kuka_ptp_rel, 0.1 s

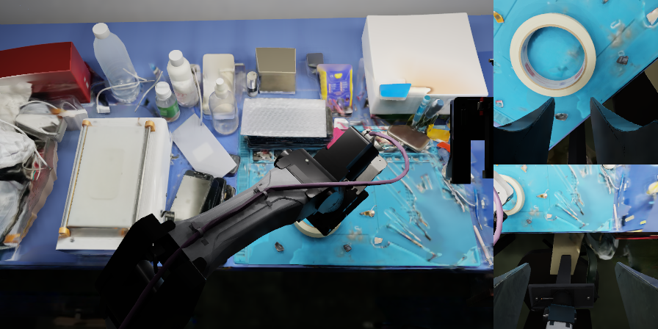R joints -11 85 111 -88 -5 -9, 273 -281 319, 47 0 -88, 0 -100 0, 87. L joints -48 116 92 -44 -1 1, 297 -91 82, 26 -28 -92, -75 -66 -2, 36. Camera 4 -1 867, 45 5 -89, 2 -100 -5

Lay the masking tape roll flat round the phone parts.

L: PTP_REL {A1 -0.21, A2 0.34, A3 -0.13, A4 0.58, A5 0.04, A6 0.17}
L: GRIP(35.7)
